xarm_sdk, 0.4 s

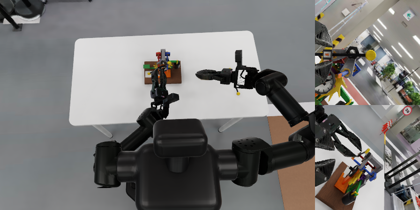R 456 -152 242, 28 89 -35, 67 -44 -59, 17. L 517 47 174, 100 0 2, 1 -76 -65, 27. Camera -24 57 1250, 30 0 -95, -2 -100 -1
right.set_servo_cartesian([456.0, -151.9, 241.9, -120.9, -46.6, 6.1])
right.set_gripper_position(151)
left.set_servo_cartesian([517.4, 47.5, 173.5, -88.4, -49.4, -91.4])
left.set_gripper_position(243)

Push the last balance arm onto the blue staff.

right.set_servo_cartesian([469.7, -180.5, 213.7, -130.7, -41.9, 8.0])
right.set_gripper_position(297)
left.set_servo_cartesian([480.2, 48.4, 172.7, -88.6, -49.8, -91.6])
left.set_gripper_position(250)
